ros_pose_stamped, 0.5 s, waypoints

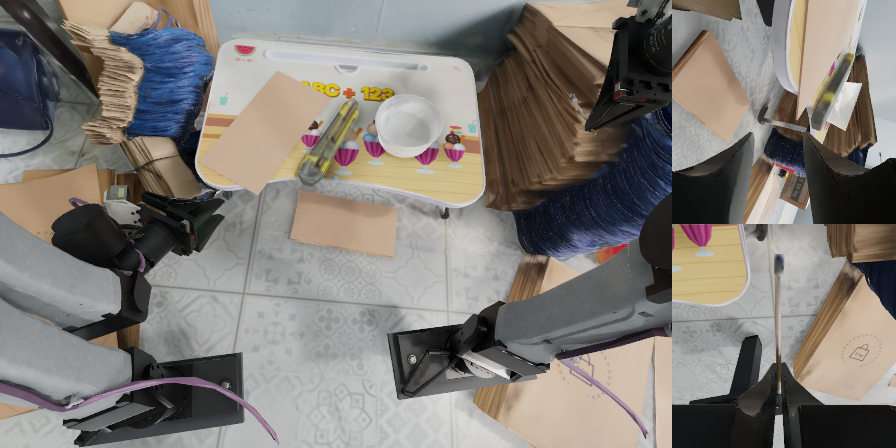R 288 -407 210, 20 -5 -98, -25 -97 0, 3. L 286 162 14, 77 -47 -44, 37 -25 90, 37. Camera 54 0 571, 31 -9 -95, -12 -99 5
right_pose: {position: {x: 0.2879, y: -0.4066, z: 0.2105}, orientation: {x: 0.987, y: -0.126, z: 0.101, w: 0.015}}
right_gripper: {position: 0.0028}
left_pose: {position: {x: 0.2856, y: 0.1619, z: 0.0137}, orientation: {x: 0.744, y: 0.409, z: 0.263, w: 0.457}}
left_gripper: {position: 0.0369}

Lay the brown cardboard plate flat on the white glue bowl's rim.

right_pose: {position: {x: 0.2880, y: -0.4066, z: 0.2106}, orientation: {x: 0.987, y: -0.126, z: 0.101, w: 0.015}}
right_gripper: {position: 0.0000}
left_pose: {position: {x: 0.2735, y: 0.1632, z: 0.0007}, orientation: {x: 0.723, y: 0.447, z: 0.241, w: 0.468}}
left_gripper: {position: 0.0363}
